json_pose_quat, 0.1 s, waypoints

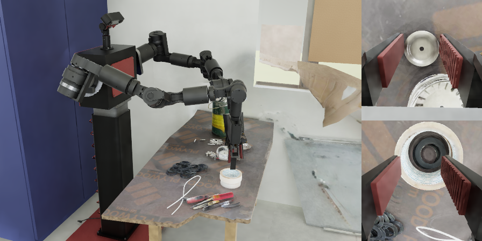R 634 -189 100, -4 11 -99, 40 -91 -11, 45. L 617 24 35, 19 -20 -96, -73 -68 0, 41. Camera 939 -1676 849, -32 88 -34, 94 34 0
{"right": {"position": [0.634, -0.189, 0.100], "rotation": [0.056, -0.977, -0.205, 0.010], "gripper": 0.045}, "left": {"position": [0.617, 0.024, 0.035], "rotation": [0.054, 0.908, -0.394, 0.128], "gripper": 0.041}}

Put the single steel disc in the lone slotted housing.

{"right": {"rotation": [0.058, -0.977, -0.204, 0.010], "gripper": 0.046}, "left": {"position": [0.618, 0.024, 0.056], "rotation": [0.056, 0.911, -0.389, 0.127], "gripper": 0.034}}
